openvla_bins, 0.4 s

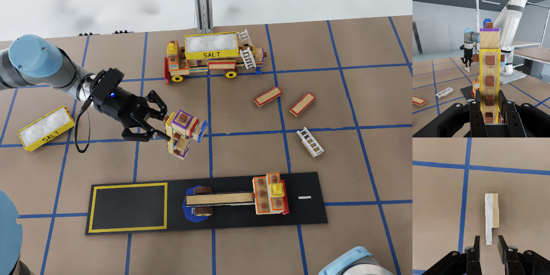R 590 211 685, 22 37 90, 12 91 -40, 31. L -86 -16 623, 89 46 -6, -45 83 -33, 31. Camera 807, -6 -39 -92

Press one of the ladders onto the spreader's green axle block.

129 132 138 128 128 128 89 128 128 128 128 128 128 1
